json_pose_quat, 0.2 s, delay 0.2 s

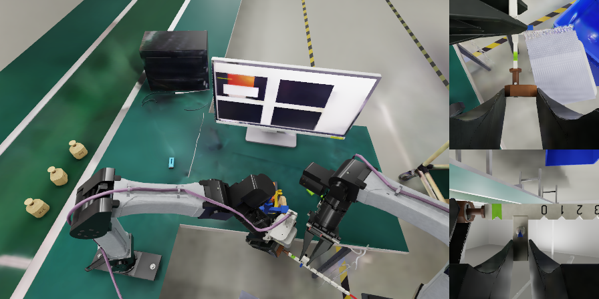R 55 -88 217, -63 30 -72, -42 -91 -1, 16. L 74 -24 185, -36 -79 -50, -90 43 -3, 33. Camera -141 80 869, 60 11 -79, 18 -98 0
{"right": {"position": [0.055, -0.088, 0.217], "rotation": [0.085, -0.905, 0.198, 0.367], "gripper": 0.016}, "left": {"position": [0.074, -0.024, 0.185], "rotation": [0.415, 0.456, -0.736, 0.279], "gripper": 0.033}}

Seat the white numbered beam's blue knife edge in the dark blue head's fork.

{"right": {"position": [0.055, -0.088, 0.216], "rotation": [0.085, -0.905, 0.198, 0.366], "gripper": 0.000}, "left": {"position": [0.069, -0.036, 0.185], "rotation": [0.416, 0.456, -0.735, 0.280], "gripper": 0.000}}
